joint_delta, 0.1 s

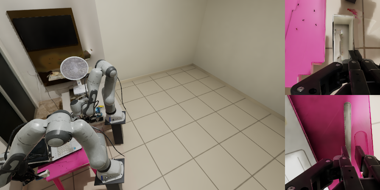R joints 17 -18 25 -169 17 152 -71, 258 -103 98, 0 1 -100, -99 -14 -1, 16. L joints 10 12 2 -119 -5 104 -6, 446 382 166, -42 -16 -89, -36 93 1, 2. Camera -271 858 1240, -6 -79 -62, -100 8 0

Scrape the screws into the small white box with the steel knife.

R504506492486500519483499 L503505502506505497510498
